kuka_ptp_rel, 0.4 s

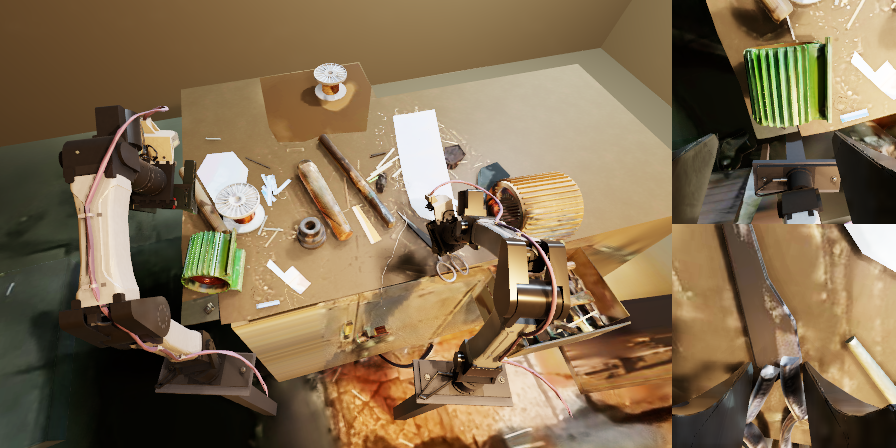R joints -2 100 54 -18 -15 -28, 360 -295 169, 44 25 -86, 49 -87 1, 38. L joints 12 86 111 -88 6 10, 275 358 455, 45 0 -89, 1 -100 1, 87. Camera -149 -11 1064, 54 2 -84, 4 -100 0

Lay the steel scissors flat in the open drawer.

R: PTP_REL {A1 -3.02, A2 -5.87, A3 -5.71, A4 -0.94, A5 -1.06, A6 -3.03}
R: GRIP(0.0)
